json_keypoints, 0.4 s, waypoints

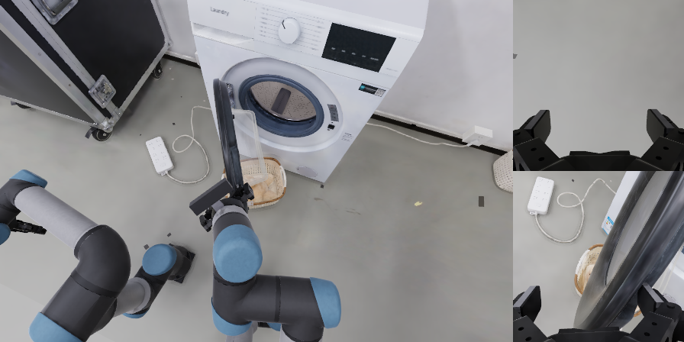R 221 20 595, 48 40 -78, 80 -56 21, 85. L -76 708 308, -1 0 -100, 23 -97 0, 85. Camera 61 -133 1214, 39 15 -91, 36 -93 0
{"right": {"points": [163.8, -28.0, 688.6, 179.0, 48.9, 583.7, 263.4, -9.6, 605.6]}, "left": {"points": [-75.2, 708.0, 428.1, -63.7, 656.8, 308.1, -88.3, 758.8, 308.1]}}

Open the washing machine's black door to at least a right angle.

{"right": {"points": [110.5, 91.5, 687.0, 131.8, 166.7, 582.0, 211.1, 101.5, 603.8]}, "left": {"points": [-75.0, 708.0, 428.3, -63.7, 656.9, 308.2, -88.3, 758.9, 308.3]}}
